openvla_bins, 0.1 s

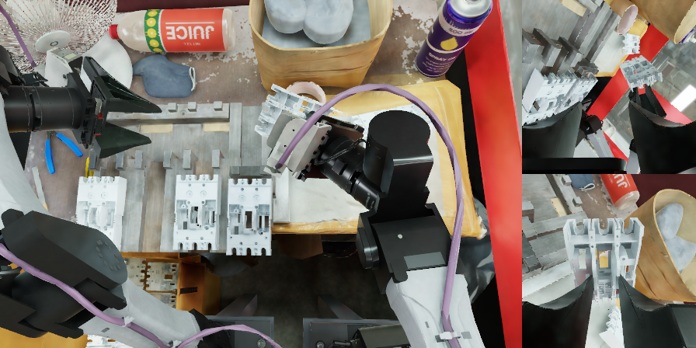R 66 -73 541, -60 -56 58, 43 -83 -36, 28. L -174 -78 538, 71 -14 69, 42 -70 -57, 56. Camera 706, -7 -23 -97

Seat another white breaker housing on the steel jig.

124 128 127 137 122 120 0 135 124 130 126 137 126 164
